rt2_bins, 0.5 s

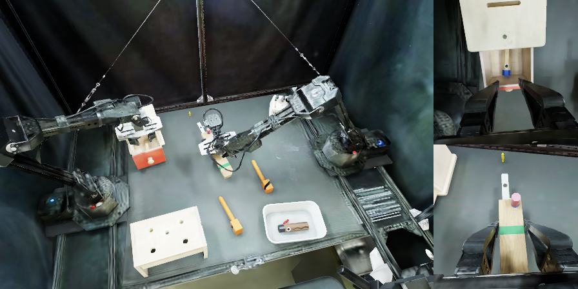R 159 30 52, 75 16 -65, 20 -98 -1, 42. L 148 283 135, 31 5 -95, 13 -99 -1, 33. Camera -510 150 905, 60 -13 -79, -22 -97 -1

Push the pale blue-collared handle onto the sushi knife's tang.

0 128 128 128 128 128 128 148 142 130 124 126 140 128 116
